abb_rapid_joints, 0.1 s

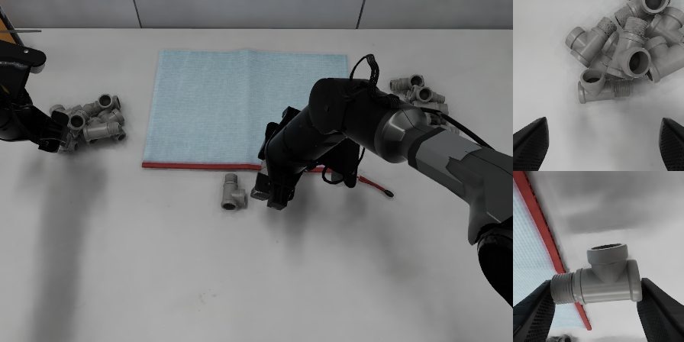R joints 33 123 -85 25 45 113, 363 -10 62, 7 39 -92, -99 16 -1, 56. L joints 2 105 -70 -1 40 17, 411 321 92, 30 1 -95, -24 -97 -8, 77. Camera 38 -5 703, 46 1 -89, 2 -100 0
T_ROB_R: MoveAbsJ [32.9,122.7,-85.3,25.0,45.2,113.4], vmax, fine, tool0;
T_ROB_R: g_MoveTo 55.8;
T_ROB_L: MoveAbsJ [2.3,105.3,-69.8,-0.5,39.7,17.0], vmax, fine, tool0;
T_ROB_L: g_MoveTo 77.0;

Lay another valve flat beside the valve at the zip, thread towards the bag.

T_ROB_R: MoveAbsJ [34.1,125.5,-84.7,22.7,42.5,114.7], vmax, fine, tool0;
T_ROB_R: g_MoveTo 15.0;
T_ROB_L: MoveAbsJ [2.3,113.2,-69.6,-1.0,32.2,17.0], vmax, fine, tool0;
T_ROB_L: g_MoveTo 78.0;
